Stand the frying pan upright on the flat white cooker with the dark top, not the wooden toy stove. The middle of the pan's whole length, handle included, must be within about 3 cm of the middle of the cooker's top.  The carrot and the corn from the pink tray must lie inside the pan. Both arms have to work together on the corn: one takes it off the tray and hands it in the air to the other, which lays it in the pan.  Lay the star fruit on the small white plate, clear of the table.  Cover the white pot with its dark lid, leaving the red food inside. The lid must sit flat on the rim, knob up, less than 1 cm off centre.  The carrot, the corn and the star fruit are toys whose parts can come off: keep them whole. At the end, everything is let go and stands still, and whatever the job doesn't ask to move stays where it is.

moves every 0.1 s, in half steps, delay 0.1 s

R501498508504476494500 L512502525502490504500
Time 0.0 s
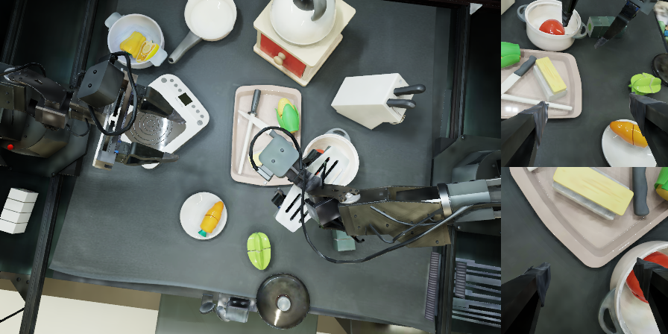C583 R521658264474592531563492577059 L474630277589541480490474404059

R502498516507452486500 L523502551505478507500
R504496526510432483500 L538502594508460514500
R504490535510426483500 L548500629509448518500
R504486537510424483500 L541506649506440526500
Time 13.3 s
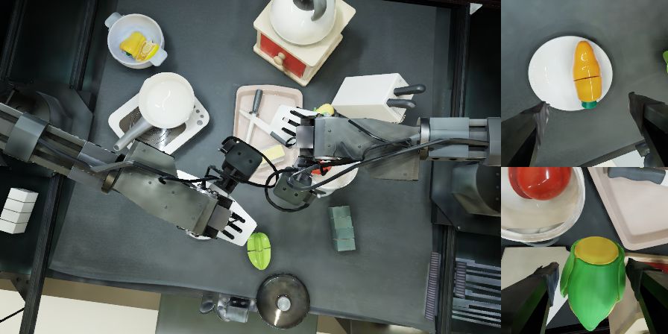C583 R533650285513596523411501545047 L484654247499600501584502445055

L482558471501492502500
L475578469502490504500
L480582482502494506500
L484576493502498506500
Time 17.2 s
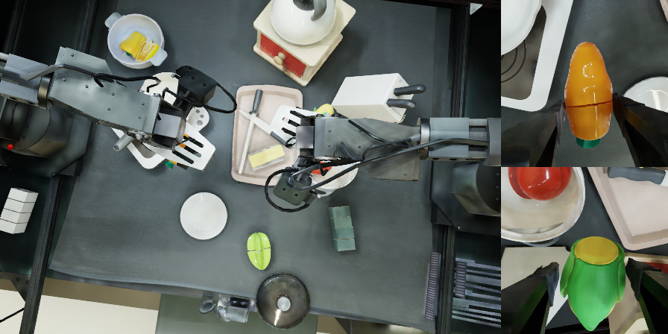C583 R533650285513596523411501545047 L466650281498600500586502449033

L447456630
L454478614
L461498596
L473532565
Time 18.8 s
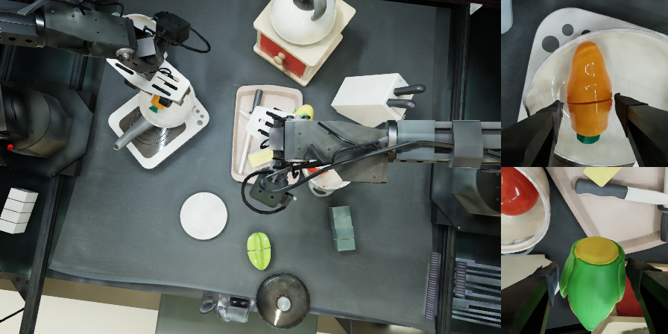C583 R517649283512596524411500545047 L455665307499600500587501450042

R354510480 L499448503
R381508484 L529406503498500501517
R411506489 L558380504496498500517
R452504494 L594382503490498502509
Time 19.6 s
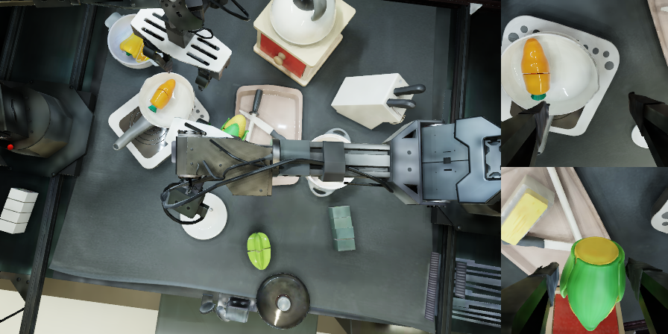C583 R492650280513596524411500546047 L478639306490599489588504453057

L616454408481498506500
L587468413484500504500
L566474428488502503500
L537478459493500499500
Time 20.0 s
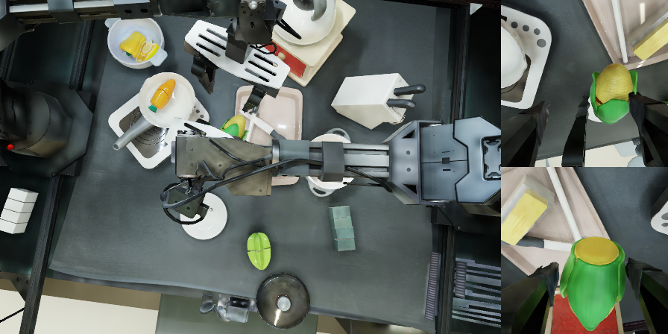C583 R492651280513596524411501545047 L494635292484597479589504454057

L518480480
L510480492
L508482493
L506484493
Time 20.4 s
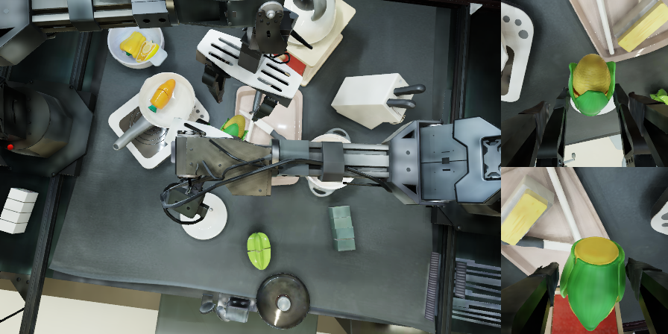C583 R492651280513596524411501545047 L496635291485596478589504454057

L504488494
L503490497
L501490497
L501492497
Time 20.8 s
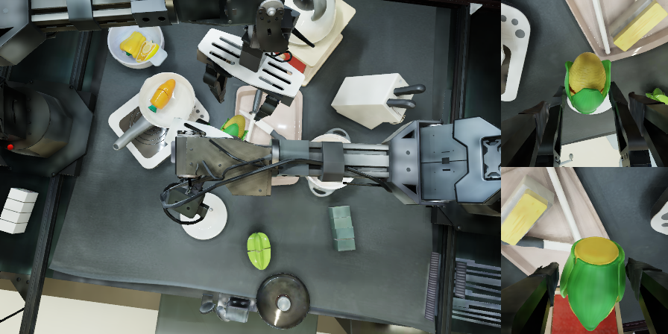C583 R492651280513596524411501545047 L497634291486596477589503455057

L500494500
L499496498
hold
L498496501
L498496501
hold
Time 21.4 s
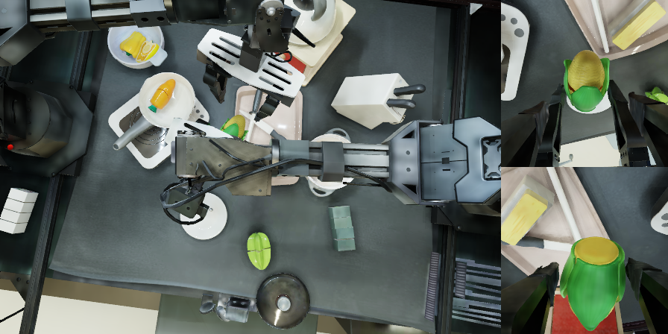C583 R492651280513596524411501545047 L497633290486596477589502454057

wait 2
L498522494
L495546489
L492562486
L489570483
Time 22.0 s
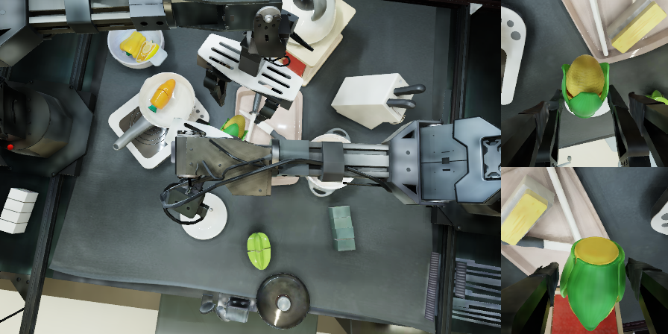C583 R492651280513596524411501545047 L497638289487597477589502455057

L490566485
L488560486
L490538491
L494520496
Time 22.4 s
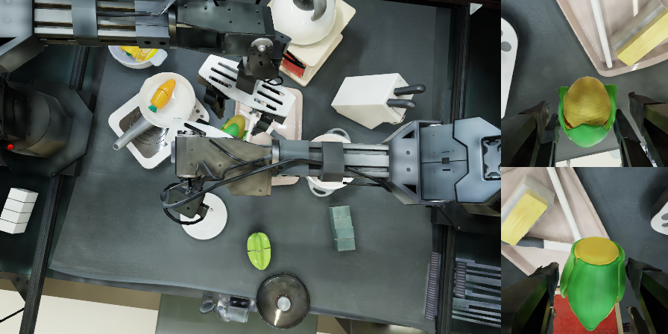C583 R492651280513596524411501545047 L495647287487597478589502455057

L495512498
L495510498
L494508500
L496508500
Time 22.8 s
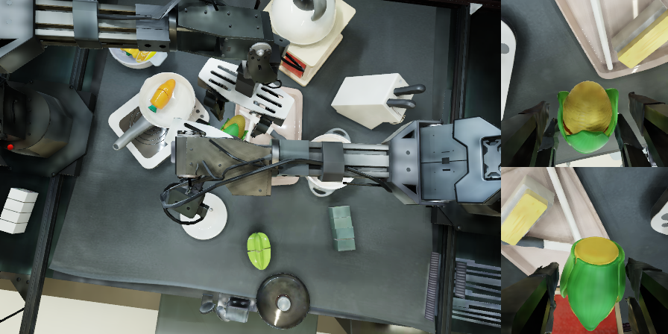C583 R492651280513596524411501545047 L495648287487597478589502455057

L496506502
L497506499
L498504501
hold
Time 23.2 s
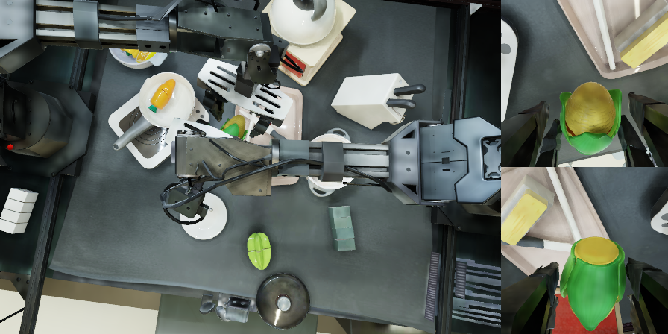C583 R492651280513596524411501545047 L495648287486596478589502455057

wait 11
L500500500500500500494
L500500500500500500494
L500500500500500500488
L500500500501500502488
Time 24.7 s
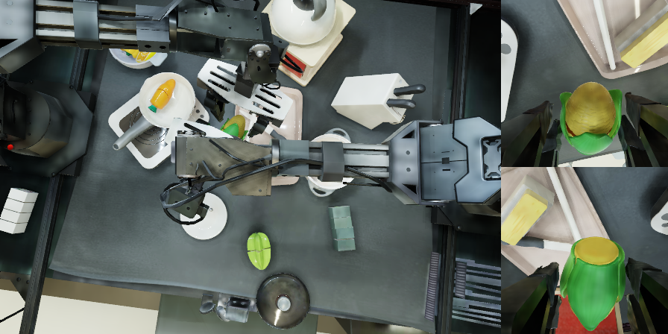C583 R492651280513596524411501545047 L495648287486596477589502455048

L498500501501500502488
L500500500500500500488
R502500499500500500514 L500500500500500500488
R503498501500500500512 L500500500500500500488
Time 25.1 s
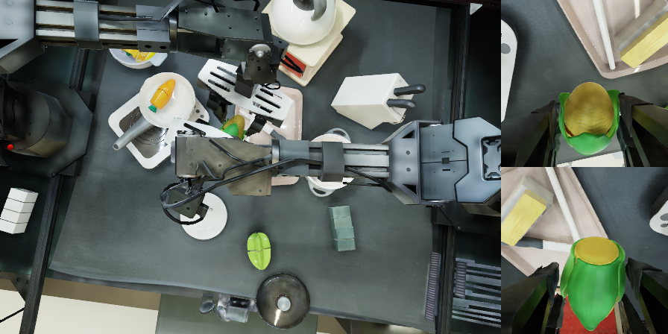C583 R492651280512596524411500545050 L495649287486596477589502455042

R489500479490500506508 L501500502500500500494
R479500453480498510500 L502498499500500500494
R478500414472500516500 L507496512500500500494
R483498384469500519500 L515492522499500498504
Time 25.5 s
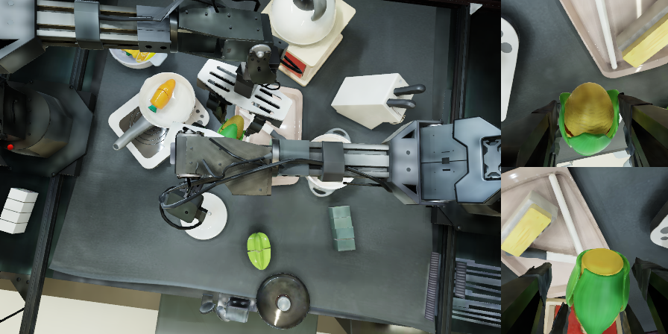C583 R490652274509599514411502546058 L494649287485596477589503454042

R512496359478498515500 L493484531505502496500
R540490354487498512500 L466476540510500492500
R554490353492498507500 L423470551517502489500
R561494358494498507500 L398466561524502484500
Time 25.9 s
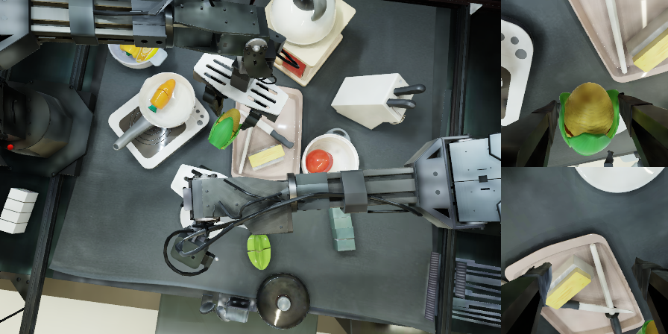C583 R495654250504600505411501545058 L489647291486597482588504452042

R563494364496498506500 L385488568526504483500
R562496367496500506500 L383512569526504483500
R563498364495500504500 L406524556521502487500
R563498364 L429526542515502490500
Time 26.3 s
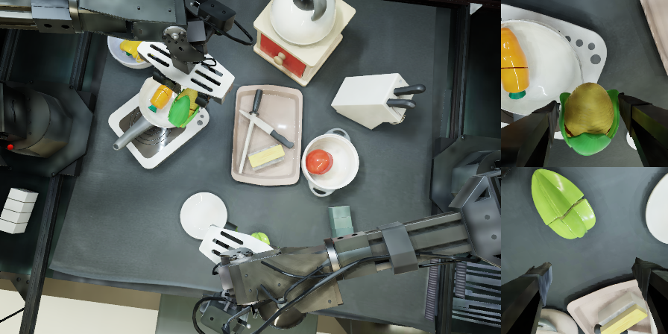C583 R506655227502600504411500545058 L470647302495600497587502450042

R563498369 L462516524509500494500
R560498372495498504500 L484508513
R547496399495498504500 L495504509
R536496423495500504500 L495502509
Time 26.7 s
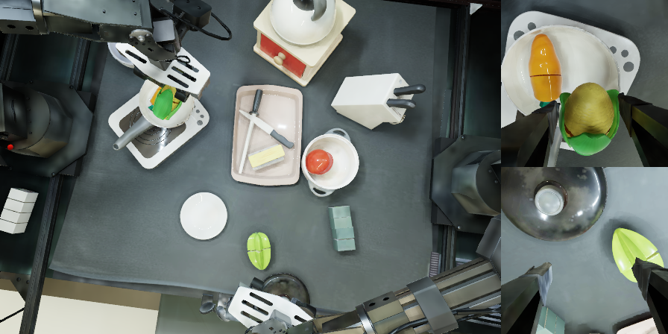C583 R517656205502600503410500544058 L466649304498600500586502450042

R520492459 L496500506
R507492484 L496500506
R500490496 L498500505
R500490496
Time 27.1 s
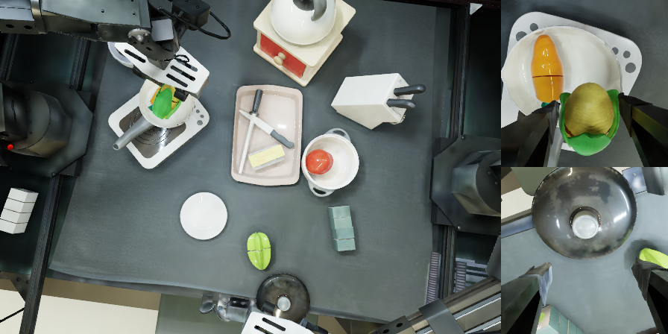C583 R519656201501600502410500544058 L465649305498600500587502450042

R501492497
R499488498
R499492498
R499496498
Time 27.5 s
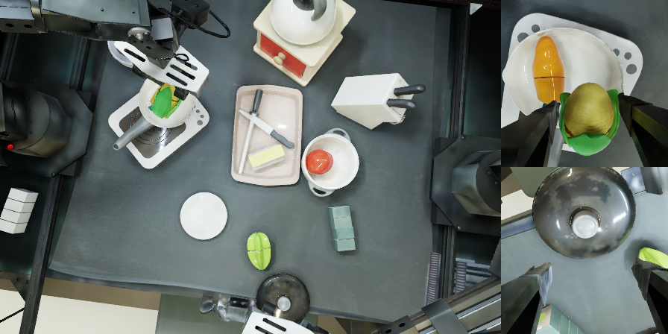C583 R519655201500600501411500545058 L465649305498600500587502450042

hold
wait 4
R501524497500514500494 L499518498500508500500
R501548497500530500494 L498536494500512500500
R504574498500538500488 L497550493500512500500
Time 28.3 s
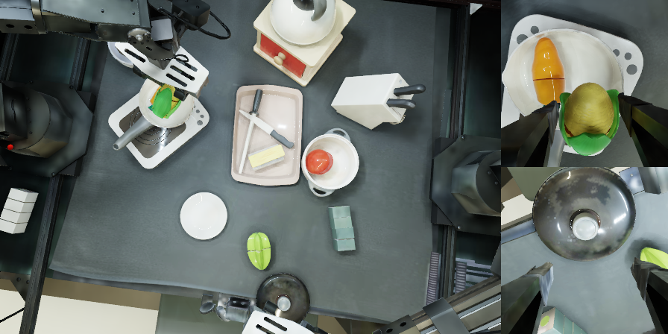C583 R519657200499600500415499553053 L465651305499600501585501448042

R506594500501540497491 L497560493499510503500
R504594500502526495495 L498556494499508503500
R505584502502512495500 L500550494499504503504
R505558502 L498534494
